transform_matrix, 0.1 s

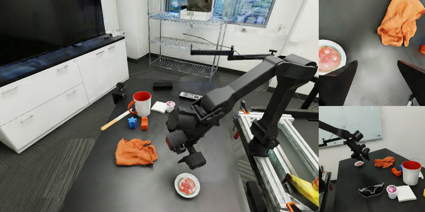R 342 81 73, 42 -7 -91, 49 -82 29, 76. Camera 366 475 581, 7 -79 -61, -100 -9 0
matrix: 0.767 0.488 0.417 0.342 0.563 -0.824 -0.070 0.081 0.309 0.289 -0.906 0.073; gripper: 0.076

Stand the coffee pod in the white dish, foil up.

matrix: 0.926 0.076 0.371 0.379 0.142 -0.978 -0.154 -0.003 0.351 0.196 -0.916 0.079
